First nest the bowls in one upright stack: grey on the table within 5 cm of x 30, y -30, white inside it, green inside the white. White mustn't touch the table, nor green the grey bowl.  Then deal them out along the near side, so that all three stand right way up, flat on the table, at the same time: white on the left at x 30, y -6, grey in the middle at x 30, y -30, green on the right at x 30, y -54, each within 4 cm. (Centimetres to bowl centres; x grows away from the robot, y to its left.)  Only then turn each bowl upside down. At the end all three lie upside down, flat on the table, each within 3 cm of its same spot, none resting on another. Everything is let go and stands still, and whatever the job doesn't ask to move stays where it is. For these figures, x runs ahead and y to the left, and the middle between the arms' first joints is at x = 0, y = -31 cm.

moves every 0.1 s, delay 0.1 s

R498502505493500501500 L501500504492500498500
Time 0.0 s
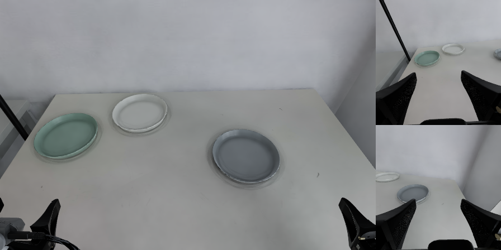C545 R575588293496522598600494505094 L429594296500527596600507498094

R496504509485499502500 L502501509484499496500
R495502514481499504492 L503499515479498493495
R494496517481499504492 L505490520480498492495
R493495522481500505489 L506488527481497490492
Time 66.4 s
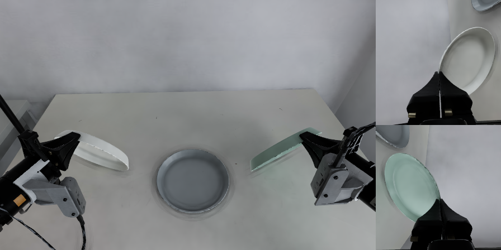C545 R558586326460511591494401509004 L441585328536512593494599490003

R499501499 L502503500
R499501499 L502503500
L502503500
L502503500
L502503500
L502503500
L502503500
R500501499499500500514 L502503500499501498514
R500501499499500500509 L502504500499501498509
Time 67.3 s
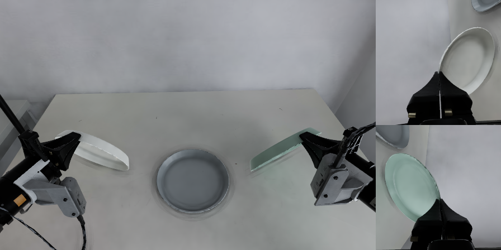C545 R558586326460511591495401510007 L441585328536512593495599489007

R500500500500500500505 L502503500499501498505
R501496502 L502500500
R502496502
R501496502
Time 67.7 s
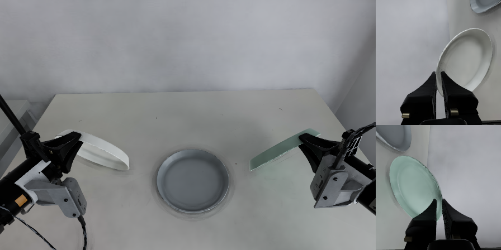C545 R558587326460513591496401512014 L442586328536512592496599488013

R502497498501500498504 L500500496499501500504
R504498495500500498500 L498502492497500501500
R506500492499500498508 L497504489496500501508
R507500489499500499506 L495505487496499502506
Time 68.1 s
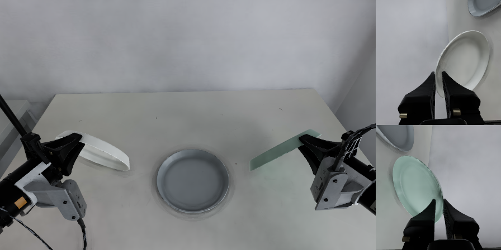C545 R558589324459516590493401515020 L442587327538515591496599485020

R508499489499500500509 L494505488496499502509
R508495490500500500507 L494504488496498503506
R507494490501500500510 L494503489497498503508
R507495490501500500507 L494499490499499502506
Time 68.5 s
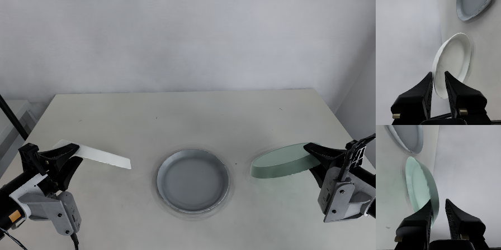C545 R560592320459523588490403520032 L440593321536526590493596474031

R507496490501500500510 L495492493502500502509
R507496491501501500507 L496490494502500502507
R506497491500501501510 L497490495502500502509
R506499491500500501508 L496492495501499502506
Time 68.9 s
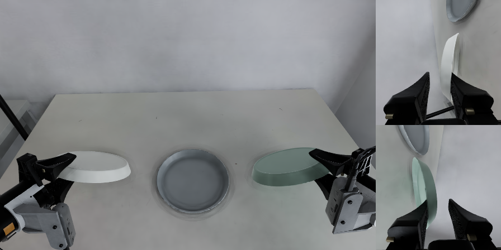C545 R562594316459527587488404524045 L439596317535532588491595470042

R507501492499500500513 L495495495500499502510
R506502492499500500509 L495497495499499502508
R505504493499500500513 L495500496498499502513
R504506494499501500510 L495503497497499503510
